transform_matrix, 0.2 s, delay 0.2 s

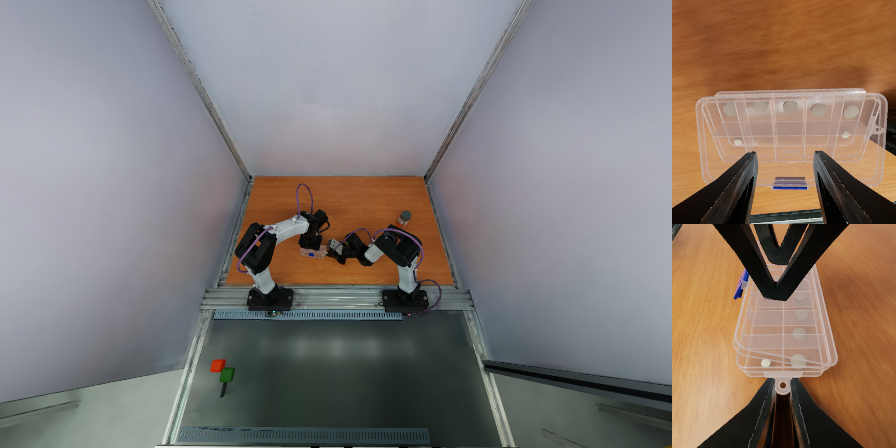R 217 46 15, 15 85 -51, 98 -18 -1, 9. L 231 127 55, -6 2 -100, -21 -98 -1, 39. Camera -162 6 967, 50 0 -86, 0 -100 0
right matrix: 0.100 0.984 0.148 0.217 0.502 -0.178 0.846 0.046 0.859 -0.010 -0.512 0.015; gripper: 0.009
left matrix: 0.977 -0.206 -0.056 0.231 -0.205 -0.979 0.018 0.127 -0.059 -0.006 -0.998 0.055; gripper: 0.039

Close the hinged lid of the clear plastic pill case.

right matrix: 0.101 0.984 0.148 0.217 0.501 -0.179 0.847 0.046 0.859 -0.011 -0.511 0.015; gripper: 0.000
left matrix: 0.984 -0.180 -0.014 0.221 -0.180 -0.984 0.009 0.128 -0.015 -0.007 -1.000 0.034; gripper: 0.040
